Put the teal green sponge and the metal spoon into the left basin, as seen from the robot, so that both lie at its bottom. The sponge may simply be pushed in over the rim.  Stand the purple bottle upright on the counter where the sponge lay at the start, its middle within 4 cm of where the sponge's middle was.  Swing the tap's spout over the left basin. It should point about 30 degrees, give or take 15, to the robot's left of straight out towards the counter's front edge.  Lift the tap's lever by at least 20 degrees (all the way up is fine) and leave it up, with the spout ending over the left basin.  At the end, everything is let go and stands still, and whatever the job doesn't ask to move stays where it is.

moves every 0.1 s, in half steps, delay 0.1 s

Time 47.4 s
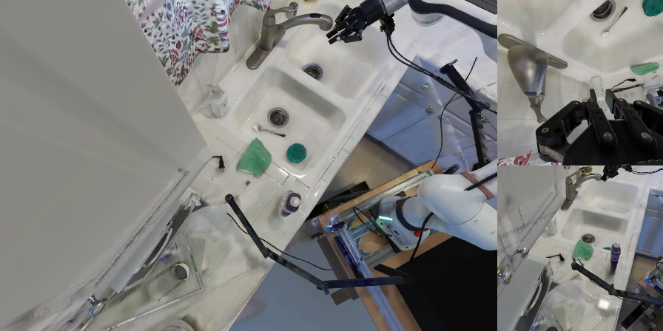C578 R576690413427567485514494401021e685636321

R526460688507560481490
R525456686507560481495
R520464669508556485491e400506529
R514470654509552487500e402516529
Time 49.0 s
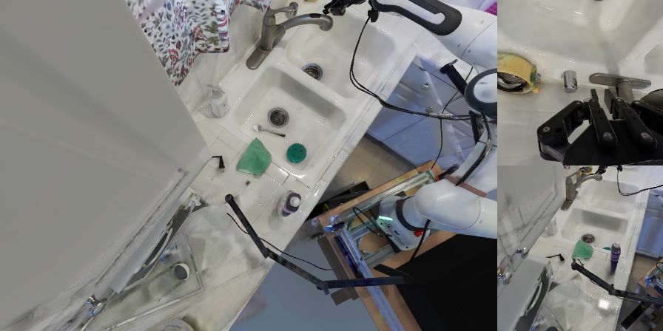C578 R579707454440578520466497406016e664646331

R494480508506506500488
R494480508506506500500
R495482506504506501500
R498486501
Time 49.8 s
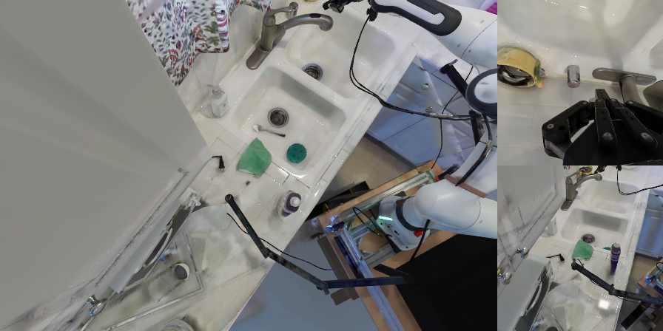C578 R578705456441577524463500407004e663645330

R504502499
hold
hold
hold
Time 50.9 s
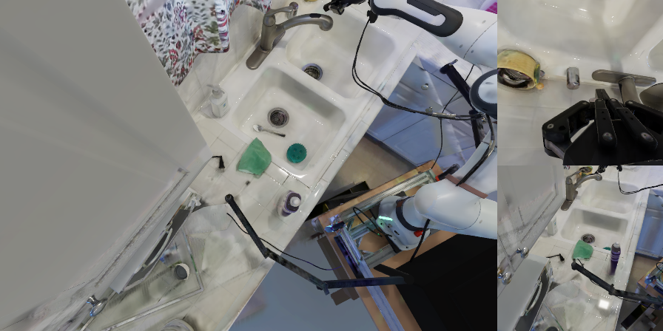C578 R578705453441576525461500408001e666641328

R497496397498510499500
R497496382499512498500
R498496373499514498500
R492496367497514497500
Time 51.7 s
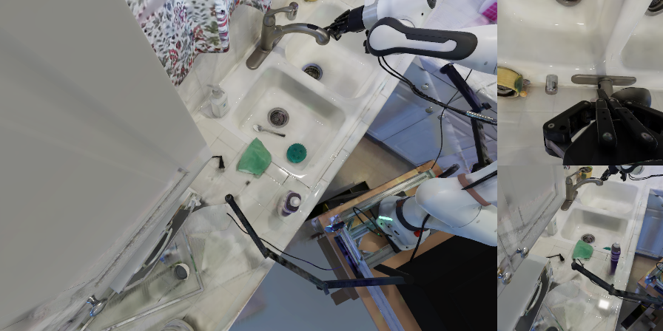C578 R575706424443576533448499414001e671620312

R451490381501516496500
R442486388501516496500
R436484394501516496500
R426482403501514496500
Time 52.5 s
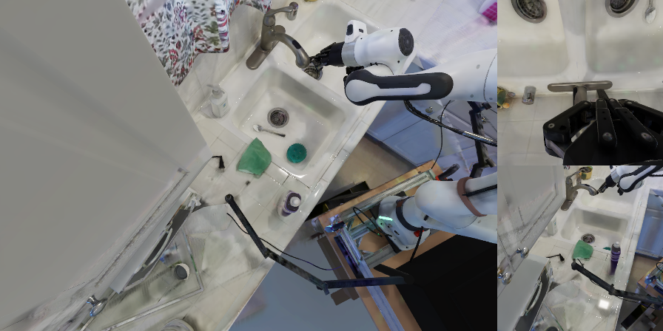C578 R559708396451578540435498424001e655606296

R448474471504506501500
R458474483
R467476493
R468476497
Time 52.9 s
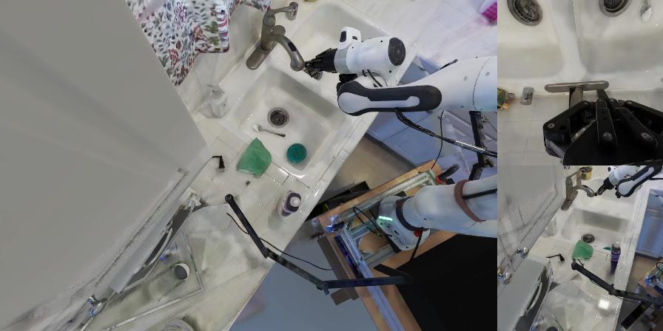C578 R557707393454578542432500426001e649604292

R468478497
R465480496
R465480496
R467480495
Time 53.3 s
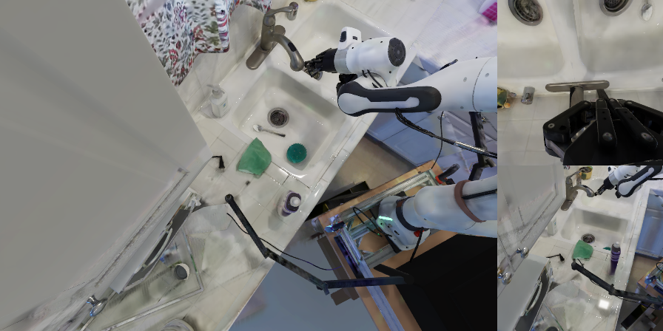C578 R556707393453578542433500426001e649604291

R473480500
R481482506
R492490507
hold
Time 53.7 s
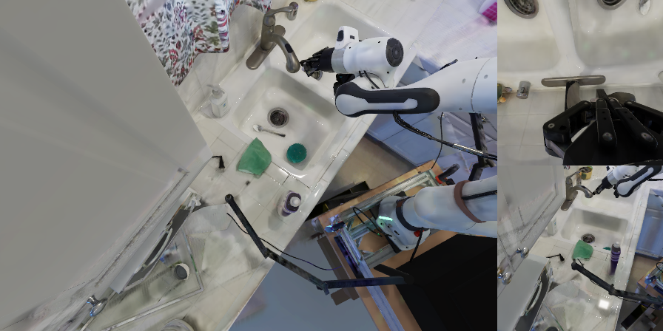C578 R552703393452576544433500426001e648603291

R504512499
R505514496
R505514496
R505514496
R505512496
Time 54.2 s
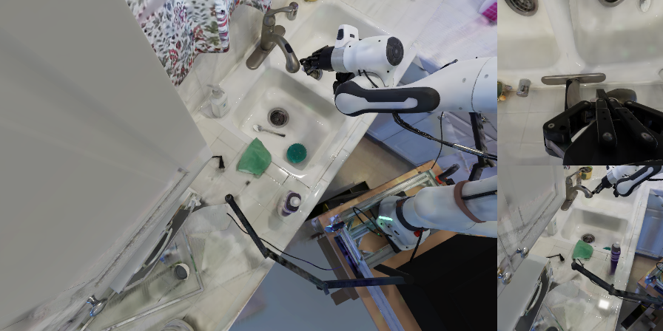C578 R552703393452576543433500426001e648604291

R504510499
R504506499
hold
hold
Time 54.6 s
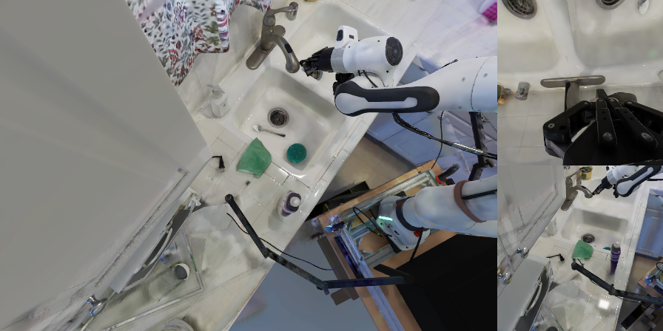C578 R552705393452577542433499426001e648604292

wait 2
R505496509
R508494519502496499500
R513486546502492499500
R518478570500488500500
R513470600501484504500
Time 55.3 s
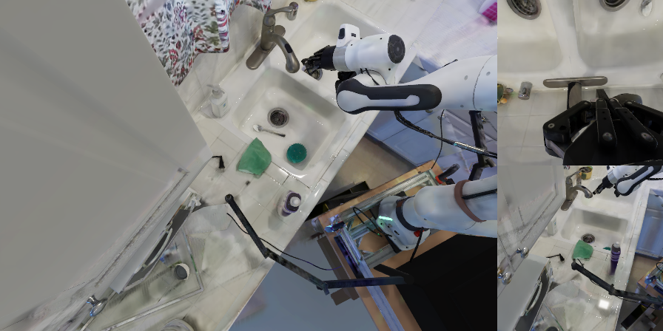C578 R556704396452577542435501424001e650605294

R507464623502482508500
R480462633506478515500
R458464635511476522500
R434466625512474526500
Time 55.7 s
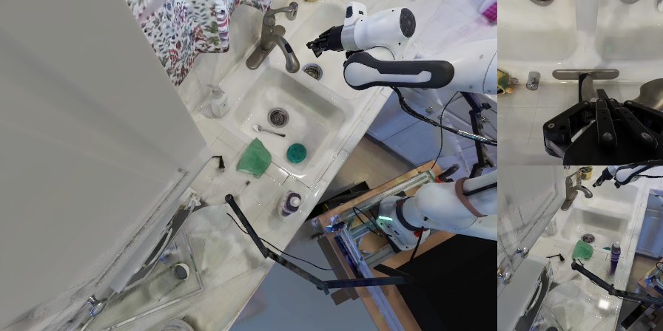C578 R558698412447575540441502419001e656611303

R423468616512476528500
R415468600511482524500
R408466585508486519500
R404466565505490511500
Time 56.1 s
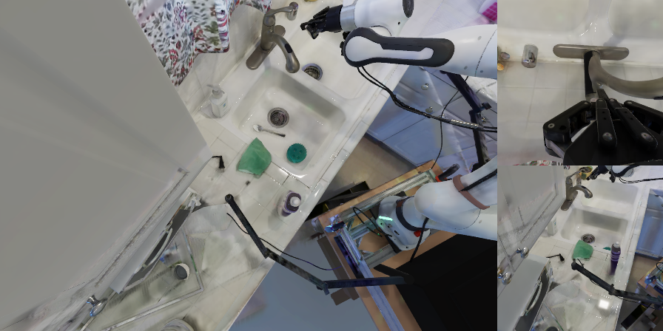C578 R549693426436567538448500414001e659621315

R403464553504494505500
R415468546
R425470543
R435474540
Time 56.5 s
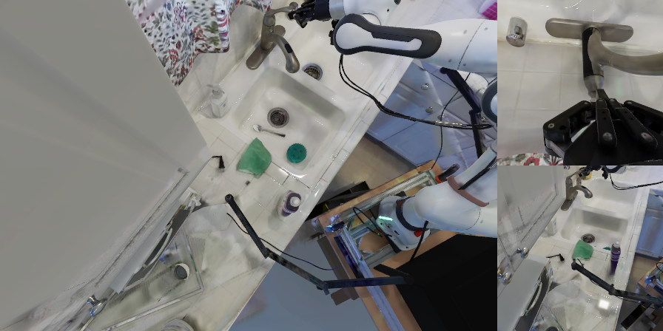C578 R538688431433565537452500412001e653627320

R441474540
R449478538
R456482534
R467490528
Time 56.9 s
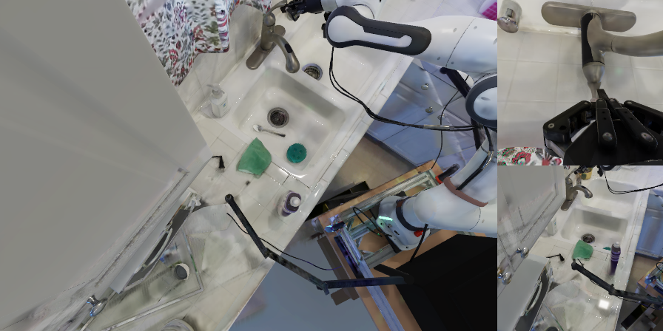C578 R531685434433565536452500412001e648629321

R476494524
R483496520
R488498516
R488498516
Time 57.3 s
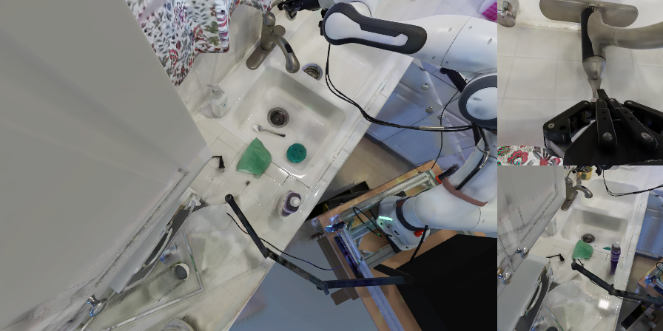C578 R530684436433565537452500412001e645631322

R489498512
R490498507
R495498504
R496498501
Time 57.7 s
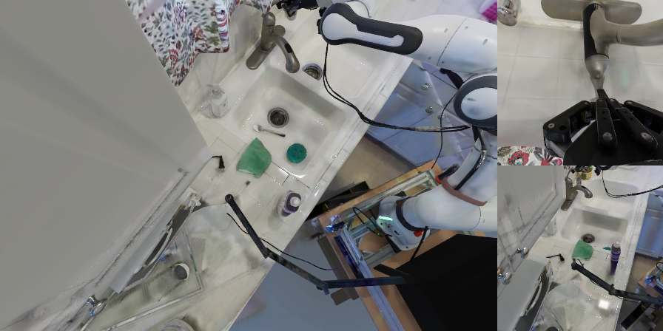C578 R529685437434565538451500413001e644632323

R498496501
R498496499
R498496499
R498496499
R498496499
R498496499
R498496499
R498496499
R505496496501500502514
R512498492501500502508
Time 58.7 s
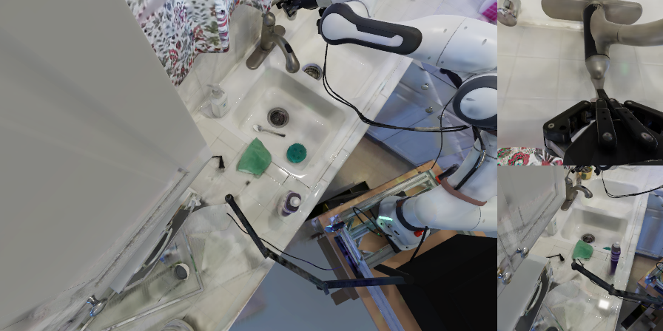C578 R529685437434565538451500413003e644632323

R532500482501500502521
R552504470501500502511
R585506456500500500535
R616512439499498496525
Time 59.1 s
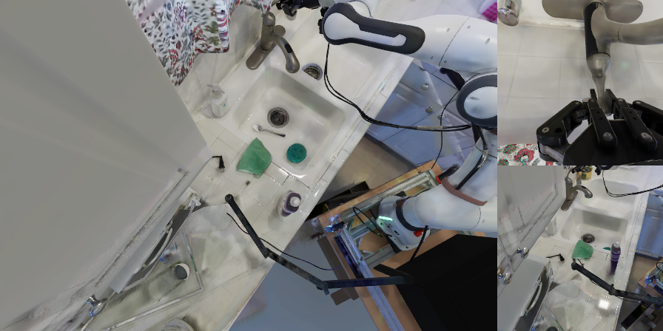C578 R531683437432562539450499414024e649630322

R642510423498498494540
R655506411498498492534
R650506408499498490537
R640510407499498488528
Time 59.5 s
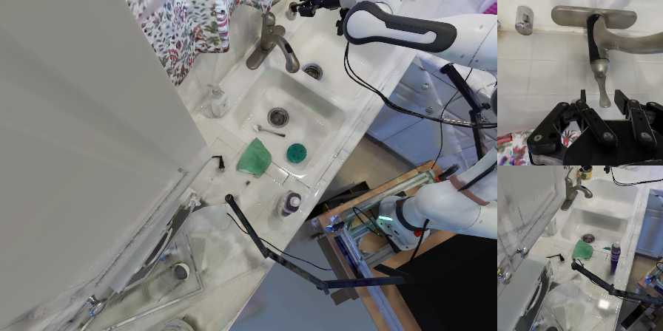C578 R548678432430560539450497414059e662624317

R617518414498498486526
R596524422499498488517
R573530435499498488510
R557534446499498488500
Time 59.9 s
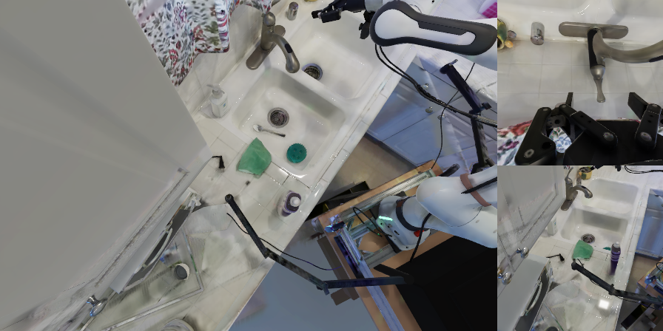C578 R561674425431561538450498413086e673618310

R542538457499498488500
R531538462499498490500
R524536468499500490500
R523534470499500490500
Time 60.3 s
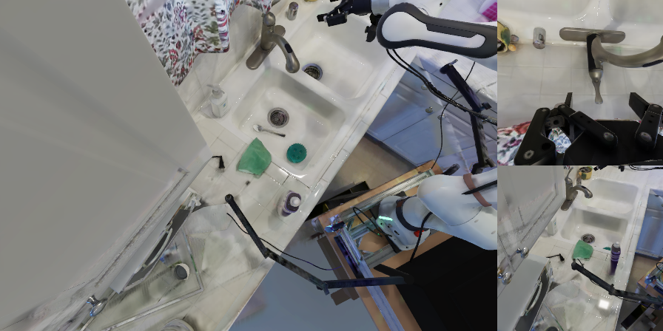C578 R563675423431562538451498413088e675616307

R523532472499500490500
R524532474500500492500
R522530477500500492500
R515524479498500494500
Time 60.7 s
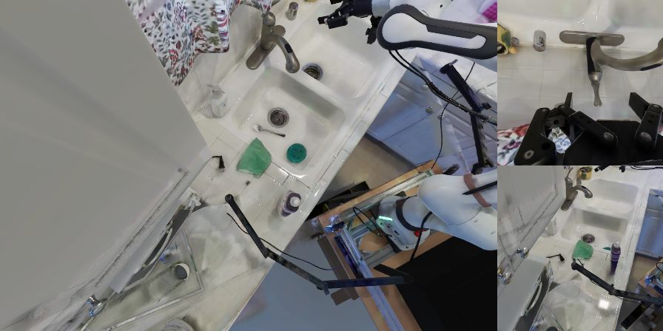C578 R565677422432563538450499413088e675615306

R506516486
R500508492
R495500497
R496496501
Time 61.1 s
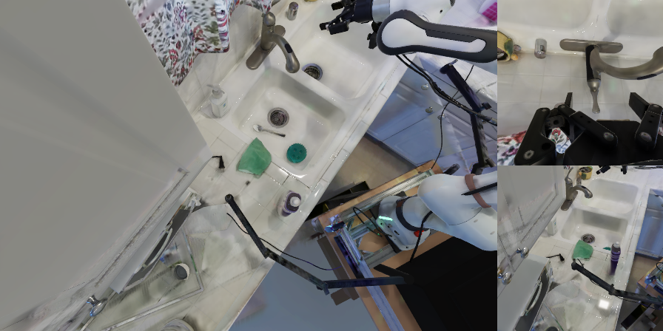C578 R567679419434565538450500413088e675613304

R497496503
R497496505
R497496505
R497496505
R497496505
R497496505
R497498503
R497498503
hold
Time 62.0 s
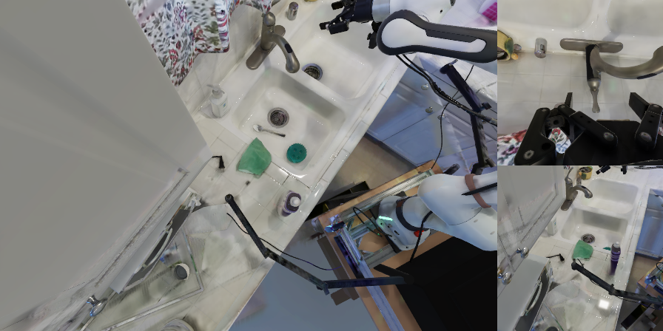C578 R567679420434565538450500413088e675613304

R496500501
R496502501
R496502499
R496502499
